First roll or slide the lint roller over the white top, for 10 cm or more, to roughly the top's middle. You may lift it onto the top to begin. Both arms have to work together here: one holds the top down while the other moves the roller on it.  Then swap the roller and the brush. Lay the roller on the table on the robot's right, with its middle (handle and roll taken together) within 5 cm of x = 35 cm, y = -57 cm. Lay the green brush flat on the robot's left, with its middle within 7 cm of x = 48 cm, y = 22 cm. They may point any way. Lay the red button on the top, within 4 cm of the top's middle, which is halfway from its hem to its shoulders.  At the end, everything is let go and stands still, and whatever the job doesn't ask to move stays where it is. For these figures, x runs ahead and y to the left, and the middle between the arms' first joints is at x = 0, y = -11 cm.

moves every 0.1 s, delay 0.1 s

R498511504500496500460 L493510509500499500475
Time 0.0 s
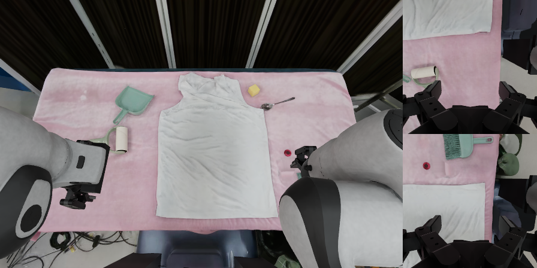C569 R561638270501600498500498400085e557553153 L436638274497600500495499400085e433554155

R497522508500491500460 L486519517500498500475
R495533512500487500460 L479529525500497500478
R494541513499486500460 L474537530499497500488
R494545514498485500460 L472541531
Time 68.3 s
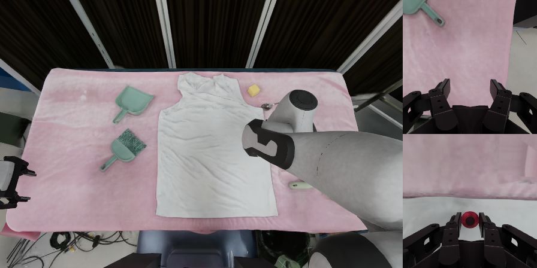C569 R561700319499600500502500400026e555559234 L374665272499600499501499400060e425546181

R459488511
R460489512
R460491513
R460492514
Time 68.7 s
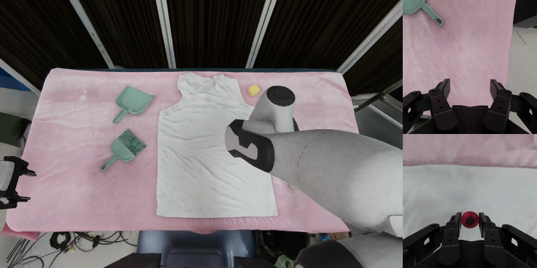C569 R547699321498600500502500400026e551559234 L374665272499600499501499400060e425546181

R460493515
R460493515
R460492516
R460493516
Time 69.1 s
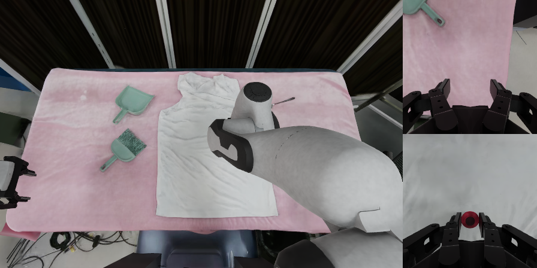C569 R532699323498600500502500400026e547561236 L374665272499600499501499400060e425546181

R460494516
R474494514
R479499513
R484503512
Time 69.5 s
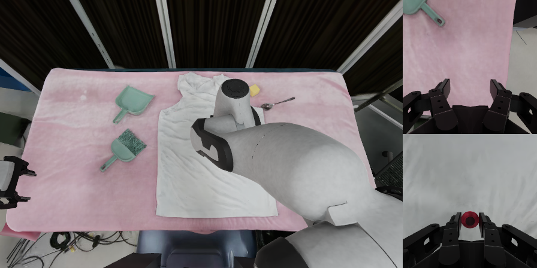C569 R520700326498600499502500400026e542564238 L374665272499600499501499400060e425546181

R485505512
R490502511
R494503510
R499503509
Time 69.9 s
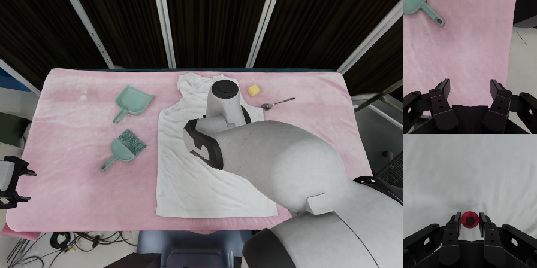C569 R514703327498600499502499400026e540567241 L374665272499600499501499400060e425546181

R501503509
R502502509
R501501510503501499490
R500500510503501499490
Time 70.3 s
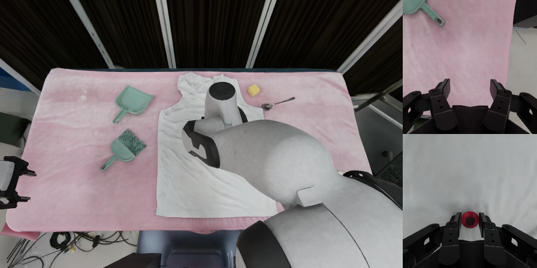C569 R514707327499600497502497400026e539569243 L374665272499600499501499400060e425546181

R500500510503500499490
R500500510503500499490
R500497510503500499490
R500497510503500499490
